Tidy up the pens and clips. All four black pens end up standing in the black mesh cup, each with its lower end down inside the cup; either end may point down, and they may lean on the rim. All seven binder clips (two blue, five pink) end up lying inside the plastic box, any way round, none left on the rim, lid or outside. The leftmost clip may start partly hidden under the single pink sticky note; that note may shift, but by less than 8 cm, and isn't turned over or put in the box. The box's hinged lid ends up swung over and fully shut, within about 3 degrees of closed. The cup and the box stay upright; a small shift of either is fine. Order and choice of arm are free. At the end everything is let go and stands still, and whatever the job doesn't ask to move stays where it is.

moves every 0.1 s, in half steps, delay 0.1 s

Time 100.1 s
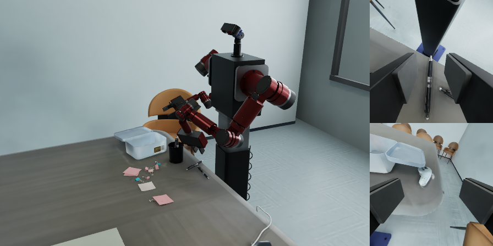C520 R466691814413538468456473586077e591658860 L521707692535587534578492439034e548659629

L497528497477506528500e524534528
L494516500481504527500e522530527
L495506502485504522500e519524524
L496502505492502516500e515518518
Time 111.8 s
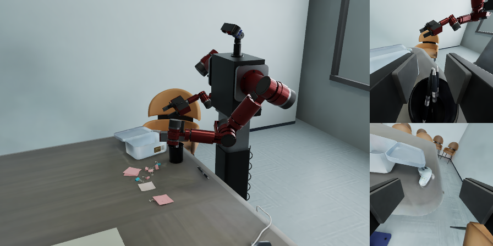C520 R466691814413538468456473586077e591658860 L488681701502525597600498499034e553664640

L554506452466512487500e511510470
L557508451464510489500e512510468
L550508457467506490500e510508472
L532506471479504494500e507504481
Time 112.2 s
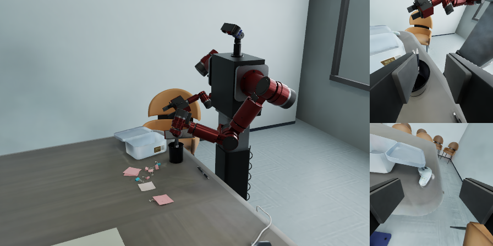C520 R466691814413538468456473586077e591658860 L498682692511545589599488493034e555666636

L513502488492502499500e503500492
hold
hold
hold
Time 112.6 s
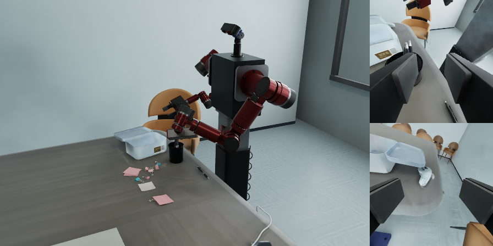C520 R466691814413538468456473586077e591658860 L501683690513550585599487493034e556667634

hold
L503508499496500499500e500500500
L512526496485500494500e503504503
L522550493474500490500e507508505
L532566488464500489500e510512508
L539576480454500487500e513516511
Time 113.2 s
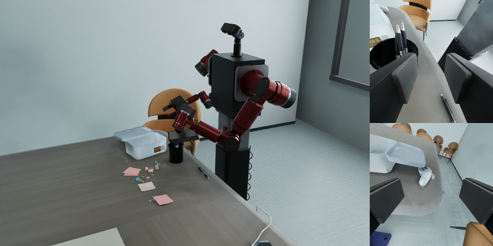C520 R466691814413538468456473586077e591658860 L504691688516562577598480496034e557668635

L541580475448498489500e517518513
L540574468445494492500e520520514
L537564465446492497500e522522517
L531550467446490501500e522520517
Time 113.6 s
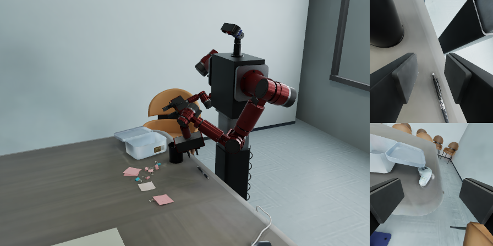C520 R466691814413538468456473586077e591658860 L513708680518589543596475512034e561672638

L526536469451486505500e523520519
L522522474458484510500e525520520
L518512481464484512500e523518517
L513502488471486515500e520514516
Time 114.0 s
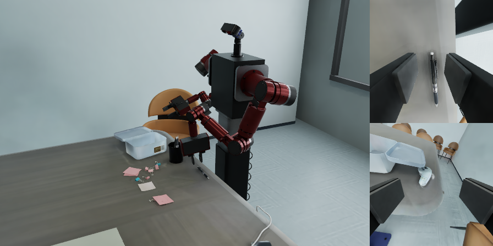C520 R466691814413538468456473586077e591658860 L517714674510598515595486529034e565675641

L509496493478488513500e517512513
L508496496486490510500e513508511
L504498500492494505500e509506505
Le504502501
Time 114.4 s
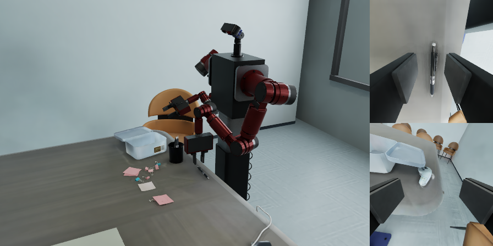C520 R466691814413538468456473586077e591658860 L519713672501600501592499538034e568678643

hold
hold
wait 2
L503510499500502500500
L505522498501504503500
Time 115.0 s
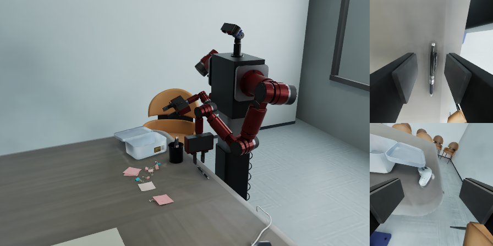C520 R466691814413538468456473586077e591658860 L519714672500600500592500538034e569678644

L507526498
L508528496e524512515
L505528498e523512524
L505526504
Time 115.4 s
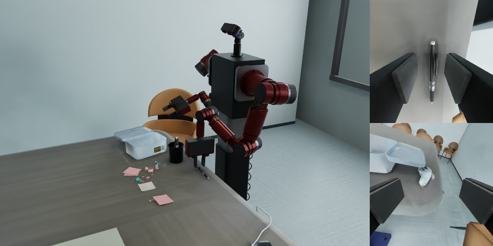C520 R466691814413538468456473586077e591658860 L520719672499600500593501537034e572680643

L502514501
L501510498
L500512500e512504519
L500508500498502499466e509504521
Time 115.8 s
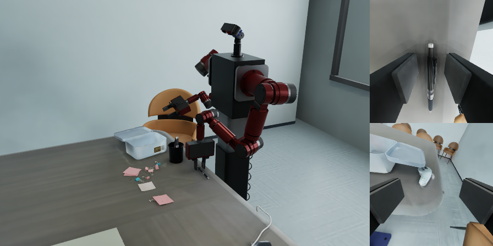C520 R466691814413538468456473586077e591658860 L520722672499600500593501537034e574681645

L503504503501502498466
L500500500500500500482
L500500500500500500492
L500500500500500500492
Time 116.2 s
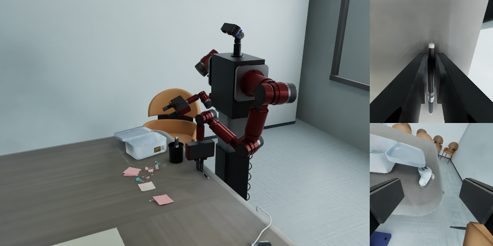C520 R466691814413538468456473586077e591658860 L520723672499600500593500536009e575681647

L500500500500500500492
L500490500
L500480500
L497476501
L497476501e497496525
L497476501e498496527
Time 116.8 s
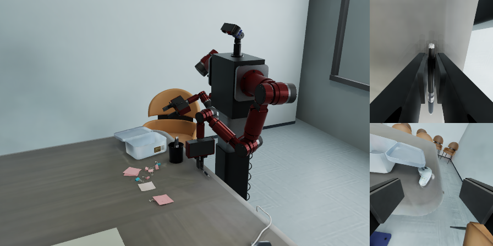C520 R466691814413538468456473586077e591658860 L520718671500600499593501536009e574681649

L500476504
L499476502
L499476502
L499486502
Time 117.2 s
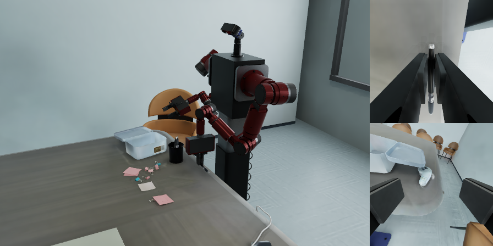C520 R466691814413538468456473586077e591658860 L520714672500600500593500536009e573680652

L497496501e501500513
Le504500512
hold
hold
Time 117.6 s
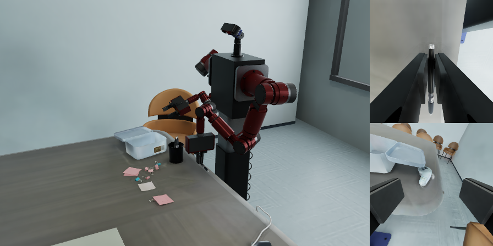C520 R466691814413538468456473586077e591658860 L520713672499600500593500536009e572679654

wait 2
L496500499503500499492e496498500
L487498500506504496492e485492499
L475496504511508493492e473484498
L463492508518512492492e461476496
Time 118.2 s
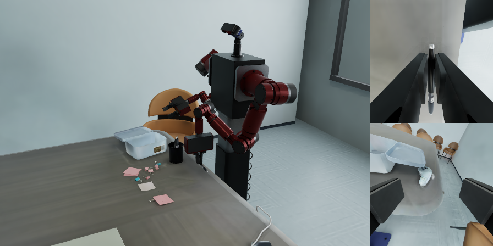C520 R466691814413538468456473586077e591658860 L518713672503600505594496533009e569677653

L455484513528514489492e452468497
L449472524538516490492e445460499
L445456539547518494492e442454500
L444440554555518497492e442450502
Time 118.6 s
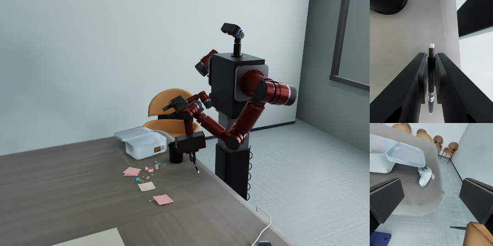C520 R466691814413538468456473586077e591658860 L508708678513594531597481517009e559670653

L443420566561518501492e445446505
L445400573566516507492e450444507
L449386575566514512492e456444509
L454378573565514515492e462446511
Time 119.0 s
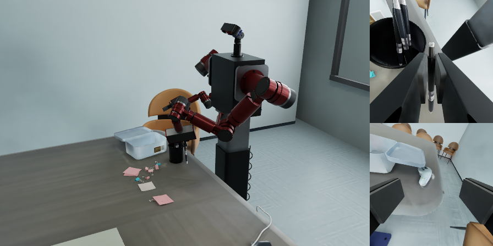C520 R466691814413538468456473586077e591658860 L498691692516574566598481497009e550661654

L461378565560512518492e468450512
L470390551550508514492e475458510
L480414537538506512492e482468508
L488448521523504508492e490482505
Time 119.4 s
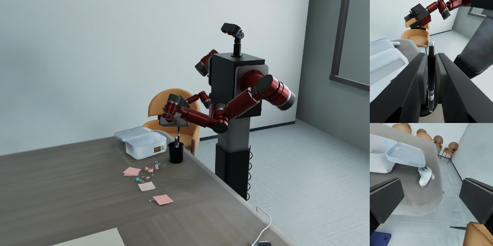C520 R466691814413538468456473586077e591658860 L491666705516540590599498483009e544651656

L495480507508500503492e497494503
hold
hold
hold
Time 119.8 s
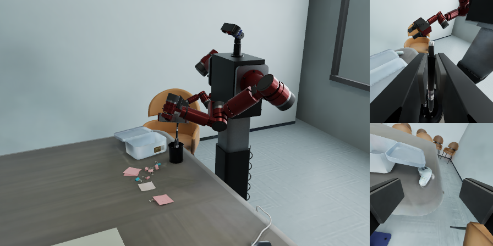C520 R466691814413538468456473586077e591658860 L490663706515538591599500483009e543650656

hold
L500512500
L500522500
L502526501
L502528501e505518474
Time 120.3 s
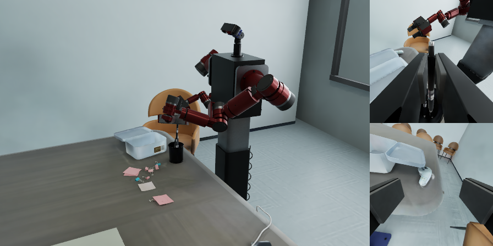C520 R466691814413538468456473586077e591658860 L490667706515537591599500484009e544651655

L500528500e507518470
L502532494
L503526499
L502526501
